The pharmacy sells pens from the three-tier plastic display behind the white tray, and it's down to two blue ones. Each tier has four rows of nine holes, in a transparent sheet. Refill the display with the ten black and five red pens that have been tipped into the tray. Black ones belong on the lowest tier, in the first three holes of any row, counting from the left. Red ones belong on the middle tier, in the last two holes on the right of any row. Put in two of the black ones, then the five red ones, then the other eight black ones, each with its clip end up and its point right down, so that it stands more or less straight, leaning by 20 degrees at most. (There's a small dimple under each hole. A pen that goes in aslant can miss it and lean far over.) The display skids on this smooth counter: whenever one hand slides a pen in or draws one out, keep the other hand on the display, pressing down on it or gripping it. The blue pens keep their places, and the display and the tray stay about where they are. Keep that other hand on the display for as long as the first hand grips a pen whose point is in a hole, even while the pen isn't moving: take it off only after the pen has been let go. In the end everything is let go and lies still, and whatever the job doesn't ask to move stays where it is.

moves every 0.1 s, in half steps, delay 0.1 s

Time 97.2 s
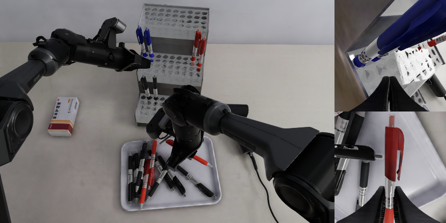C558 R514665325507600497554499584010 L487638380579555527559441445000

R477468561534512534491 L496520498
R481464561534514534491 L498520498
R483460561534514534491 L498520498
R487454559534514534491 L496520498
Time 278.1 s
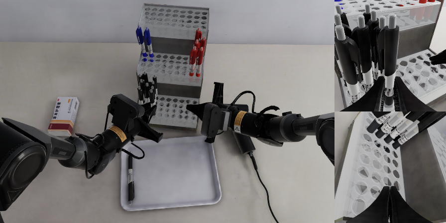C558 R515660359421538548514435574000 L489654355554533578582500443009

R504520492494500496500 L498510496
R504520492494500496500 L496506496
R504520492494500496500 L496506496
R504520492494500496500 L496506496
R504520492494500496500 L496506496
R504520492494500496500 L496506496
R504520492494500496500 L498504496
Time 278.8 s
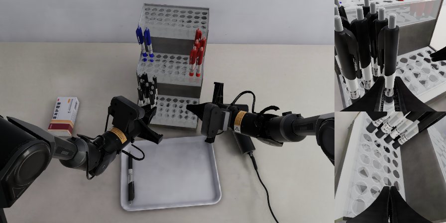C558 R515660359421538548514435574000 L489655355554533578582500443009

R504520492494500496500 L500504498
R504520492494500496500
R504520492494500496500
R504520492494500496500
R504520492494500496500
R504520492494500496500
R504520492494500496500 L498502500498500500514
R504520492494500496500 L498502500498500500508
R504520492494500496500
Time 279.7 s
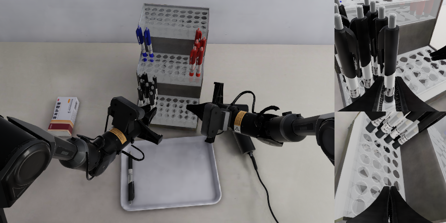C558 R515660359421538548514435574000 L489655355554533577582500443015

R504520492494500496500
R504520492494500496500
R504520492494500496500
R504520492494500496500
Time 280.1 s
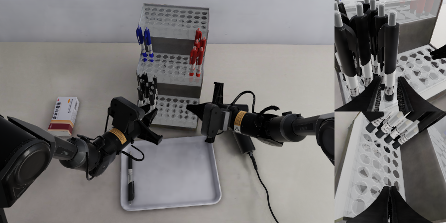C558 R515660359421538548514435574000 L489655354554534577582500443017

R504520492494500496500 L493496486
R504520492494500496500 L484492473502500500500
R504520492494500496500 L476488459
R504520492494500496500 L473478453506502500500
